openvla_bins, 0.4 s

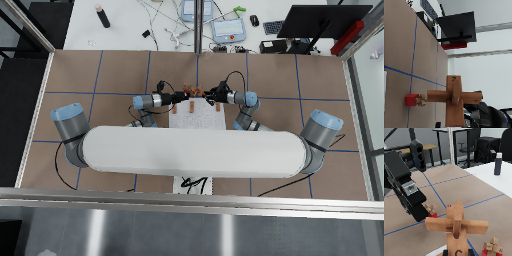R 81 -206 1440, -79 -16 59, 43 -84 35, 27. L -27 -194 1418, 94 -16 30, 26 -27 -93, 41. Camera 1635, -1 -30 -95

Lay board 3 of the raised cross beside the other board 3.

128 128 128 128 128 128 1 124 129 127 128 128 128 118
